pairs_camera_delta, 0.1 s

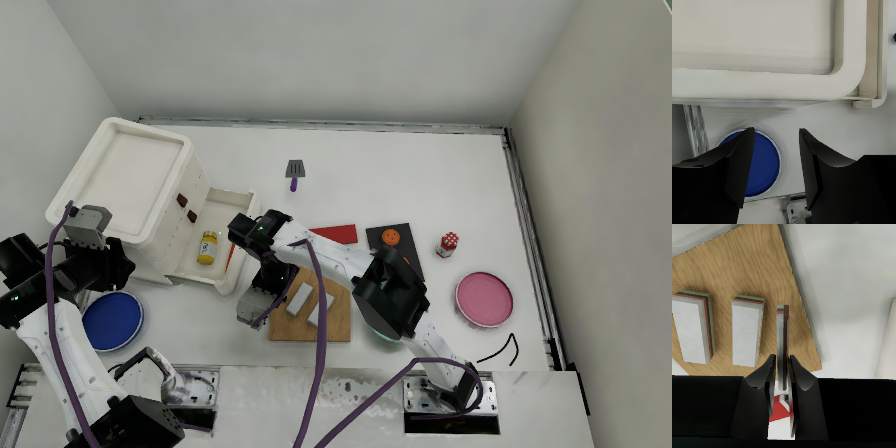R -123 144 923, -10 66 74, -93 -33 16, 9. L -437 77 806, 13 -35 93, 98 17 -8, 42. Camera 963, 2 -47 -88

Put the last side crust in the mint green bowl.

R: position x=+25 y=-27 z=-45 rotation rx=+6.4 ry=+3.1 rz=+9.1 grip=-3 | L: grip=+1
